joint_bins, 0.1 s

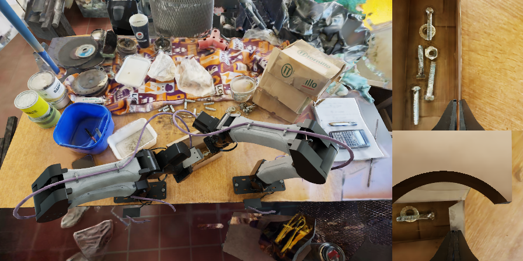R joints 51 74 41 -49 13 25, 166 -83 70, 26 -4 -96, 40 -90 15, 0. L joints -68 45 17 -29 2 -4, 76 33 58, 18 -51 -84, -91 -42 6, 2. Camera -179 25 874, 45 -3 -89, -7 -100 0

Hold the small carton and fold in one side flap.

128 128 128 128 128 128 0 128 128 128 128 128 128 0
